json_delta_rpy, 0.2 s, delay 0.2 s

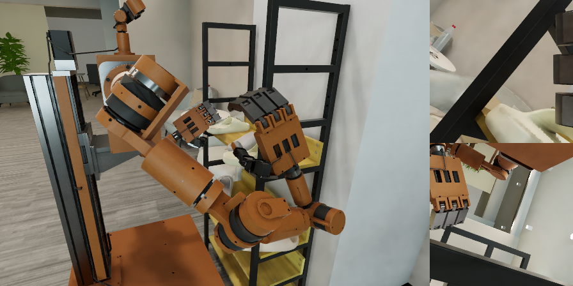R 295 -304 1011, -10 95 -31, -49 -31 -81, 81, tips -133 -42 139, -184 -134 129, -162 -164 126, -135 -189 114. L 355 187 877, 31 82 -49, 30 40 87, 67, tips -135 54 133, -159 130 128, -136 159 128, -108 182 116. Camera -31 -916 1230, 35 87 -34, 93 -37 0

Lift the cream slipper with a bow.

{"left": {"position": {"x": 1.1, "y": 2.2, "z": -1.5}, "rotation": {"roll": 0.4, "pitch": 0.2, "yaw": 0.4}}}
